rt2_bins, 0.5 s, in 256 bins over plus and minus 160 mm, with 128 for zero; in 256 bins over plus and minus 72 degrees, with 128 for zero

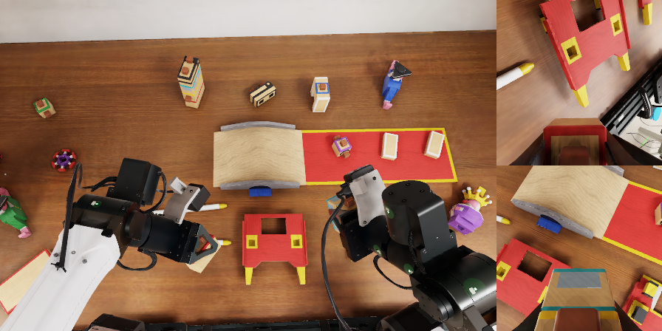R 212 -140 189, 56 33 -76, 43 -90 -7, 31. L 169 103 129, -8 -64 -77, -32 -71 62, 31. Camera 66 30 793, 36 -1 -93, -3 -100 0

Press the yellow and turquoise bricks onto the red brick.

0 124 125 128 126 129 128 255 115 128 104 143 93 77 255
